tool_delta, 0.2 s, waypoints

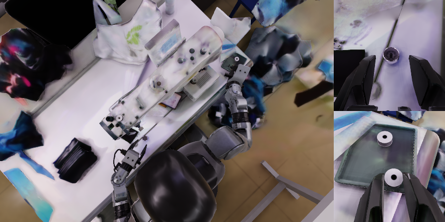R 326 775 241, 30 58 76, 93 0 -37, 19. L -114 751 -100, 44 51 74, 86 0 -52, 38. Camera 792, 0 100 7, 100 0 0

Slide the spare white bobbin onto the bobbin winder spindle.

R503500498500500500494 L500500500500500500501
